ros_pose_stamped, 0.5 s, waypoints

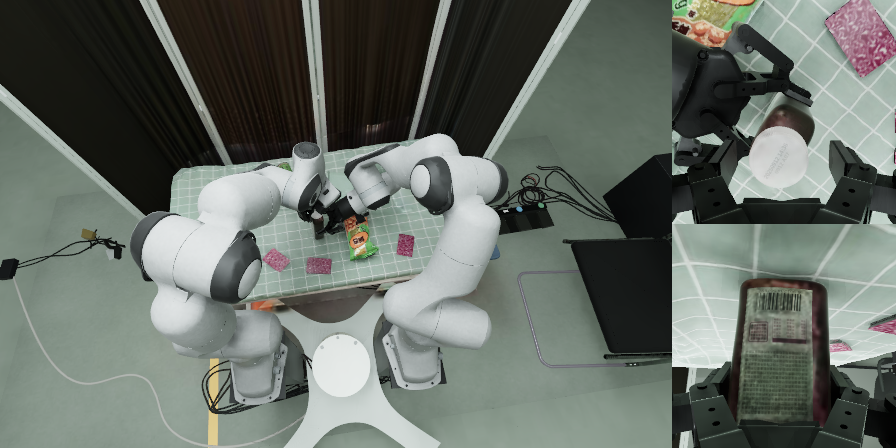R 420 31 67, -21 86 -47, -97 -23 0, 58. L 418 29 162, 0 0 -100, -68 73 0, 64. Camera -164 -11 1188, 46 -2 -89, -8 -100 -2
right_pose: {position: {x: 0.4198, y: 0.0309, z: 0.0669}, orientation: {x: -0.672, y: 0.531, z: 0.407, w: 0.318}}
right_gripper: {position: 0.0580}
left_pose: {position: {x: 0.4178, y: 0.0289, z: 0.1620}, orientation: {x: 0.368, y: -0.930, z: 0.001, w: 0.003}}
left_gripper: {position: 0.0641}

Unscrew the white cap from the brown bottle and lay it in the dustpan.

right_pose: {position: {x: 0.4197, y: 0.0304, z: 0.0669}, orientation: {x: -0.672, y: 0.531, z: 0.407, w: 0.318}}
right_gripper: {position: 0.0180}
left_pose: {position: {x: 0.4186, y: 0.0267, z: 0.1623}, orientation: {x: 0.369, y: -0.930, z: 0.001, w: 0.004}}
